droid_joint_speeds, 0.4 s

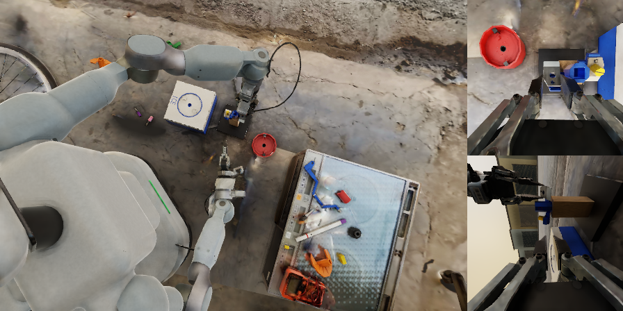R joints -64 66 -14 66 93 -13 -38, 385 41 146, 58 81 -9, 0 -11 -99, 11. L joints 1 -74 52 -38 7 -33 77, 519 97 157, -27 -21 -94, -59 80 0, 27. Camera 319 -126 1253, 6 9 -99, 83 -56 0

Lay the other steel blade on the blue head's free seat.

[0.00, 0.00, 0.00, 0.00, 0.00, 0.00, 0.00, 0.89, 0.00, -0.03, 0.04, 0.08, -0.01, -0.05, -0.03, 1.00]
